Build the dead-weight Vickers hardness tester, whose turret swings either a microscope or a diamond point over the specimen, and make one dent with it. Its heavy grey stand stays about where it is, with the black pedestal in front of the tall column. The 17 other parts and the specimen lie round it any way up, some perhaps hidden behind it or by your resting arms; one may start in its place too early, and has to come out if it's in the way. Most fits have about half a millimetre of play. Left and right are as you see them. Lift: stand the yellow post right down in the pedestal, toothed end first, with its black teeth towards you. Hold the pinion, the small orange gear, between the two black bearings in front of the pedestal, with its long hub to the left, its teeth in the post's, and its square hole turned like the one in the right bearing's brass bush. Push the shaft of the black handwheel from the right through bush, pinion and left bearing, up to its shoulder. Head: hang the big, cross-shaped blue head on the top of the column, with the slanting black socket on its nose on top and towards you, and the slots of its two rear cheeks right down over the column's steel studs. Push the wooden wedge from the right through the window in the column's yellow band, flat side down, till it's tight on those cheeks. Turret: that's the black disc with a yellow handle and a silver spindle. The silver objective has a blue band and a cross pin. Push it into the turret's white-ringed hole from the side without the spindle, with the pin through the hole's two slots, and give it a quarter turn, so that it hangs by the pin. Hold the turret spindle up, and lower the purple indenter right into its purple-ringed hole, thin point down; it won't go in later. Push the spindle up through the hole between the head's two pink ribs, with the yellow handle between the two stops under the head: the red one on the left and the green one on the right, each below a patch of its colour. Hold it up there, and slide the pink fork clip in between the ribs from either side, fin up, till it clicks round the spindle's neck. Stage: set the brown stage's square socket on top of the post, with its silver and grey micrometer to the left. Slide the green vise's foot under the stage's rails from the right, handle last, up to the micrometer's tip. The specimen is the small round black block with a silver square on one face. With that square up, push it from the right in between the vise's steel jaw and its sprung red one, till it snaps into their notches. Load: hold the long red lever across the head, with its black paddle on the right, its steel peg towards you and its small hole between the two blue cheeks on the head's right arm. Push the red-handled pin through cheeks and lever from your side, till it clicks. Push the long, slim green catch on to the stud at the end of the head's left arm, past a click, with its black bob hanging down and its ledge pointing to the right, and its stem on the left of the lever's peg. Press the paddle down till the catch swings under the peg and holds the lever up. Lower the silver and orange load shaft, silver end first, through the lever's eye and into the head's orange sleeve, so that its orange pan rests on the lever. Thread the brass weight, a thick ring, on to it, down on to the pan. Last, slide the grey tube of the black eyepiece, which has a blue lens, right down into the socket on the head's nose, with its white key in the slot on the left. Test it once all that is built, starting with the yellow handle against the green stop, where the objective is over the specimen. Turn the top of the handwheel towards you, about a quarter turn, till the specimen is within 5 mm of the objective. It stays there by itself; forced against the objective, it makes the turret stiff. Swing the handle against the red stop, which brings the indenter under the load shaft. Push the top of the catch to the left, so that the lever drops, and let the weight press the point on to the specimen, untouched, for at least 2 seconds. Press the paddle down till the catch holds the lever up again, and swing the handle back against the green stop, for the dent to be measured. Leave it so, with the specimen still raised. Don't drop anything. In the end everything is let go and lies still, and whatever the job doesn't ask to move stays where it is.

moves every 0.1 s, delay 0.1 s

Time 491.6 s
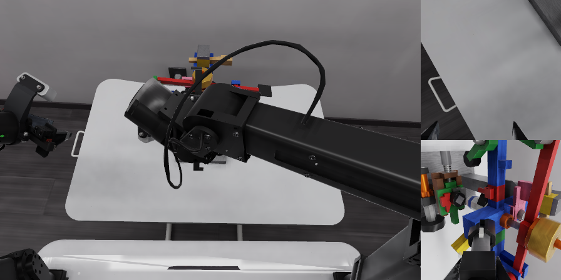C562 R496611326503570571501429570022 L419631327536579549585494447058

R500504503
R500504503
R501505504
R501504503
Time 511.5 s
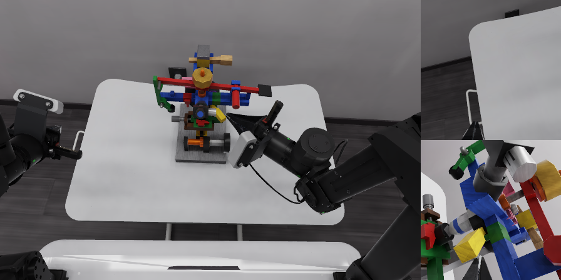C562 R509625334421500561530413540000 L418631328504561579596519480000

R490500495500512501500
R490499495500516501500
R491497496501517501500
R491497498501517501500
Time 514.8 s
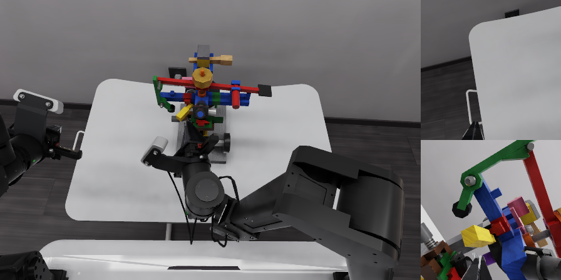C562 R489626329483501599549413509000 L418631328504561579596519480000

R501498500
hold
hold
hold
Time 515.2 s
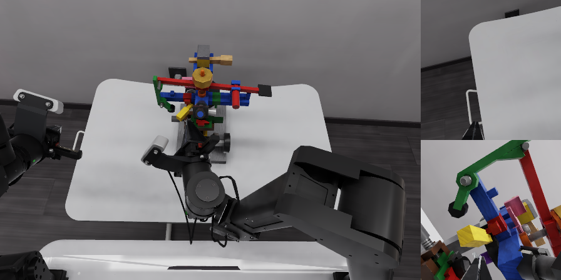C562 R489625329484500599549413508000 L418631328504561579596519480000

hold
R512501492495502501500 L512491500497496500500
R524503483491504501500 L524483500493493501500
R530506478489505502500 L528480499491490500500
R533507481489505502500 L526484495490488501500
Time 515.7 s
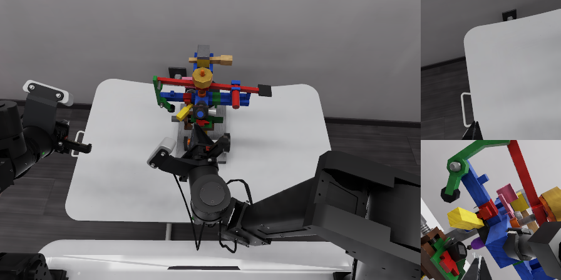C562 R496625324486507599551415513000 L427624329501565576596519482000

R536504485491505502500 L526486492490488502500
R538501488492506502500 L525484491491489503500
R524503492495504501500 L512491493494491502500
R525503495495504502500 L513491495495492503500
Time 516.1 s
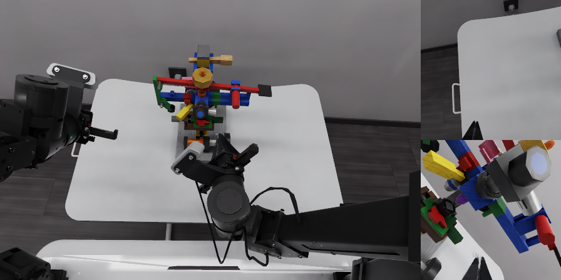C562 R508623319492516598555418518000 L437618328493572570597520489000

R532502496495504502500 L520487496495493505500
R539499495494505503500 L528481496495493505500
R524502497496503501500 L513489495497493504500
R524505499495503502500 L513491497497493505500
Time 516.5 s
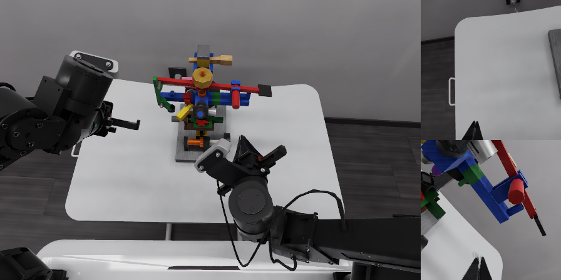C562 R520622318496520598559421518000 L447612327487575565597523493000

R531505500495504503500 L520488499497494506500
R540504500494506504500 L529484501498494506500
R525505500495503501500 L513490499499494505500
R524508501494503502500 L513492501500494505500
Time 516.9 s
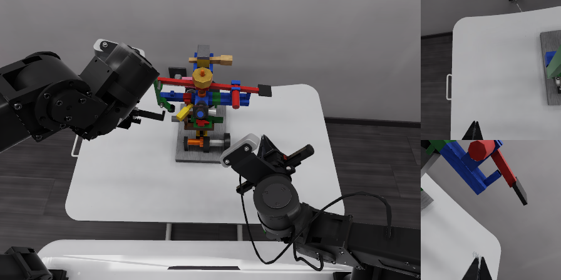C562 R531621318501525597564425518000 L457608328480576562596528497000

R530509502493504503500 L521489503500494506500
R539509502493506505500 L530488505500494506500
R524509501495503503500 L514493502501495505500
R523511502494502503500 L513494504502494505500
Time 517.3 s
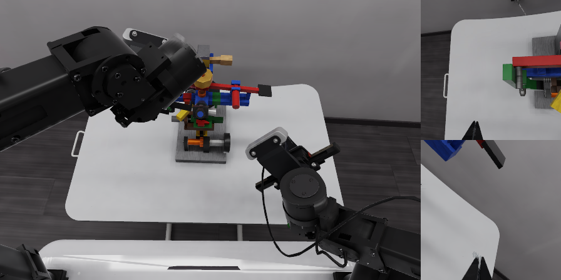C562 R541623319504530595569430519000 L467605330475576560595531500000

R529512504492503505500 L521492508503493505500
R537513506491505506500 L530494511503493505500
R521512503493502503500 L515496506502495504500
R520512504493501504500 L502499510503495503500
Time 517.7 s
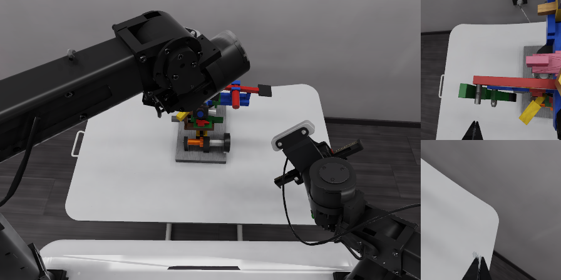C562 R553625321507537593574436519000 L477603333469574560594533507000

R527512507493502506500 L497502516504494503500
R535513509492503508500 L498505522505493503500
R519510505494501505500 L498503514504496502500
R518507505495499505500 L493498506503498502500
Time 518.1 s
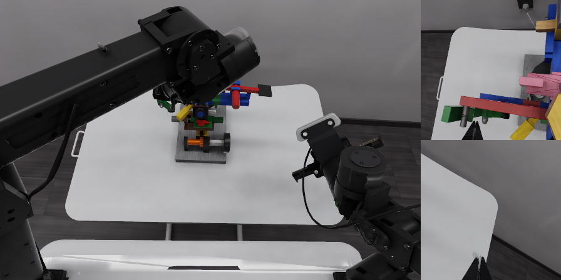C562 R564628324509544590580444519000 L479605339465573559593534513000

R527505509496500506500 L488496502502499502500
R533504511497501507500 L485495501502499502500
R518502507498499505500 L489495501
R503500504499497503500 L490496500
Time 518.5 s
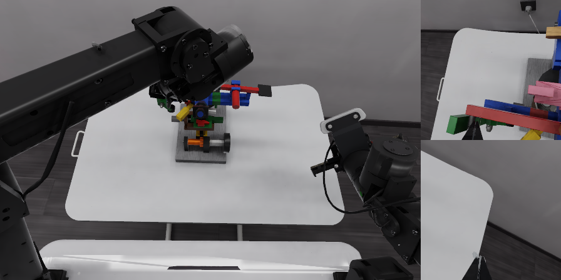C562 R575630326508548587585451519000 L476605340465572560593533515000

R497499502 L489497500
R499500501 L487497500
L487497500
L487498500501500503500
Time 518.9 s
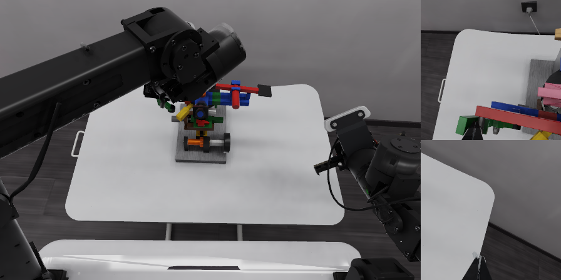C562 R575630327506548587586453521000 L473605340465572560593533515000

L486498500
L489498500
L492497500
L495498499
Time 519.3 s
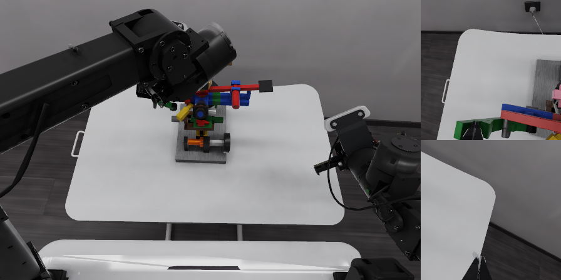C562 R575630327505549587586453521000 L471606340465572560593533515000

L495497499
L502497499
L507496499
L510497499
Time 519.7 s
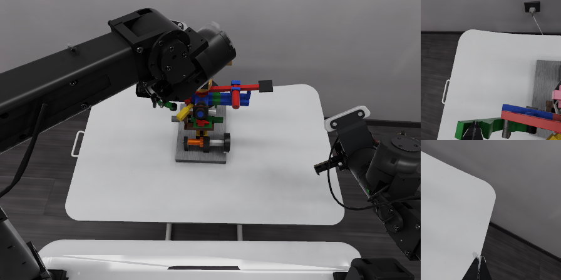C562 R575630327505549587586453521000 L471605340465572560593533515000

L505499498
L502499499
L502498500
L505498500
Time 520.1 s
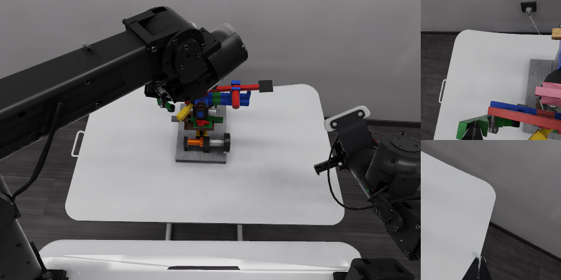C562 R575630327505549587586453521000 L475605340465572560593533515000

L505499499
L504499499
L502498499
L500498499
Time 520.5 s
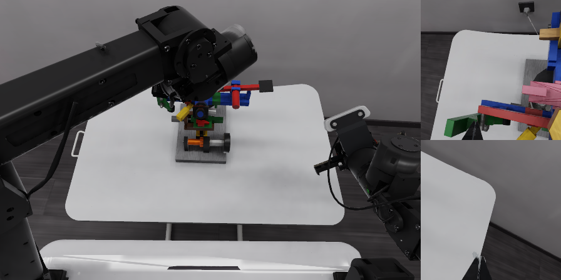C562 R575630327505549587586453521000 L478605340465572560593533514000

L497498500
L497499500
L497499500
L497499500
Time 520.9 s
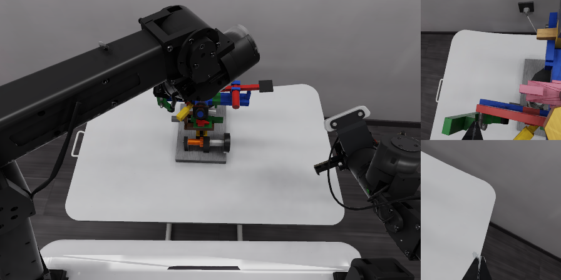C562 R575630327505549587586453521000 L478605340464571560593534515000

L498499500
hold
hold
hold
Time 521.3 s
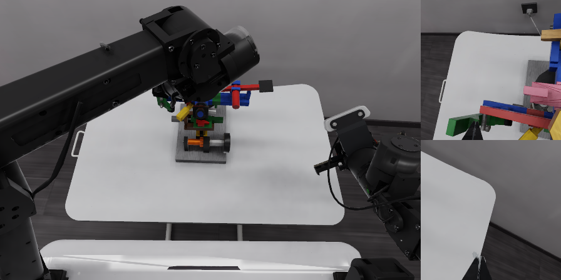C562 R575630327505549587586453521000 L478604340463570561592535515000

hold
hold
hold
hold
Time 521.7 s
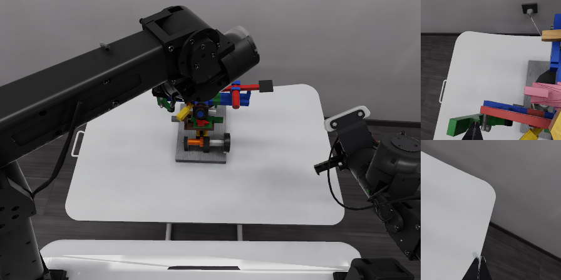C562 R575630327505549587586453521000 L478604340463570561592535515000

hold
hold
hold
hold
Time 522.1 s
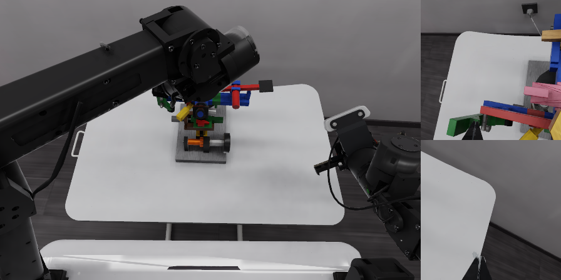C562 R575630327505549587586453521000 L478604340463570561592535515000

hold
hold
hold
hold
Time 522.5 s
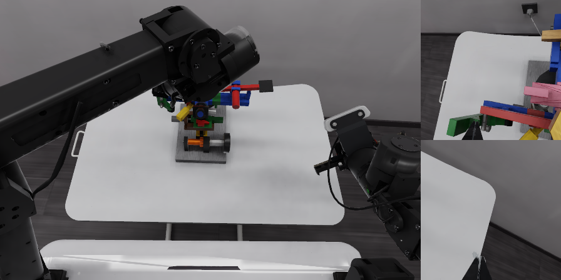C562 R575630327505549587586453521000 L478604340463570561592535515000

hold
hold
hold
hold
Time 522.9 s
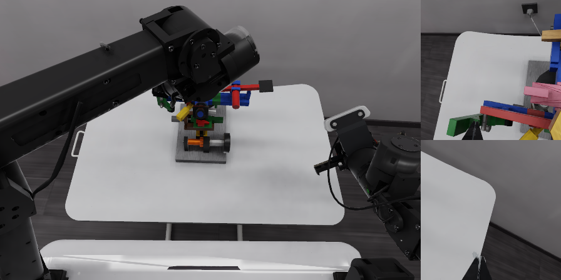C562 R575630327505549587586453521000 L478604340463570561592535515000

hold
hold
hold
hold
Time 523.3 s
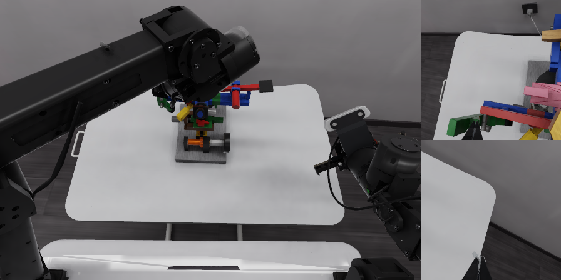C562 R575630327505549587586453521000 L478604340463570561592535515000

hold
R494497503498503503500 L499502485
R488494505495505506500 L498503470500500499500
R486492506493507508500 L497503460
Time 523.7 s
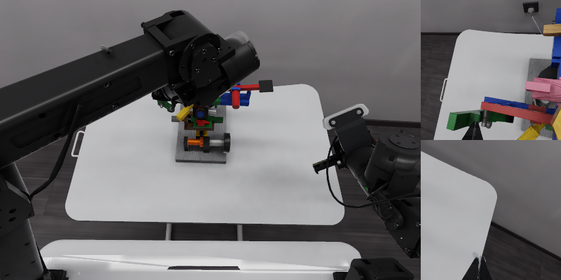C562 R572628328505551586587456522000 L477606335463570560592536515000

R493497503494506506500 L497500474
R492497502494506506500 L494502475501499498500
R488494502493507507500 L490503470502499498500
R484490503492508508500 L490503462502500498500
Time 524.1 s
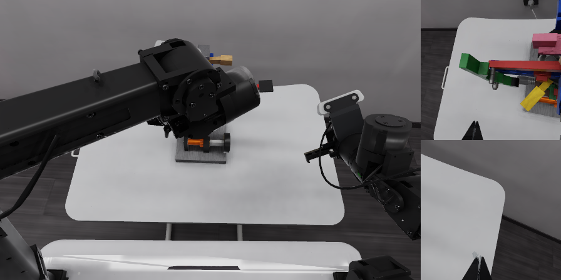C562 R567625330505558581591464520000 L476607323464570561593534515000

R491495501493507506500 L492501475
R491495500493507505500 L488504477502500499500
R488491501491507505500 L483506473503500498500
R484486503491507507500 L482506467504501497500
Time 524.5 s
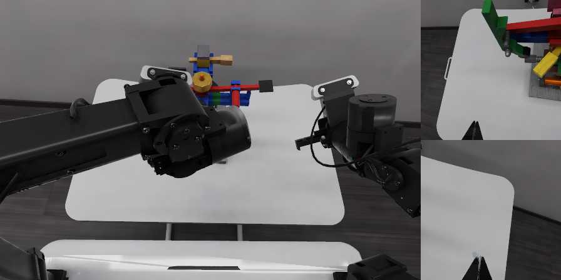C562 R562621332506566575595473516000 L471608312466569563593533514000

R491493500493506505500 L487503478503500498500
R490493499492506504500 L483507483502500498500
R487489501491507504500 L476512482502501498500
R483484503490508506500 L471515479502502497500
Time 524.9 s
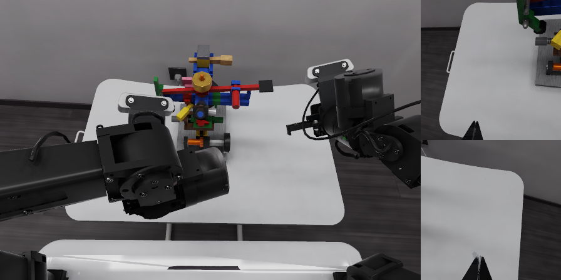C562 R556616333505573568597481513000 L464611304468568566594530514000

R491492500493506504500 L482510487502501497500
R492493499492506504500 L482514495499499498500
R488490500491506505500 L477521500496499498500
R482486502490507506500 L471526500494499498500
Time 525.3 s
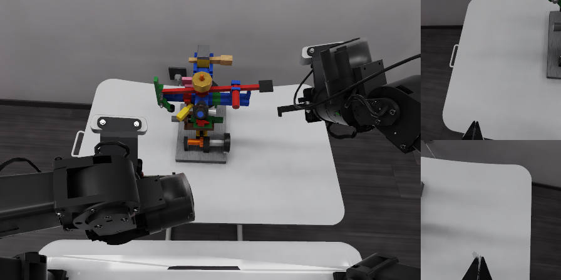C562 R552612335505579562599487509000 L457615301470568567595527515000

R489493499492505504500 L483519499494500498500
R490495499492505504500 L486519506492500497500
R488492500491506505500 L482523513490499497500
R484489502490507506500 L479526516488499496500
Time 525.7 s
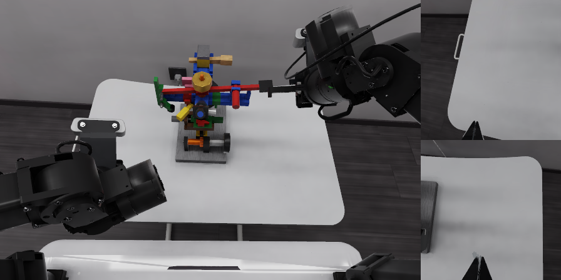C562 R545607337503585553600495503000 L446623303470574560595526517000

R490494499492506504500 L489519510491501497500
R490496498492506504500 L489514514493503496500
R488495499491507504500 L484513521494503495500
R484494500490507506500 L480513527494503494500
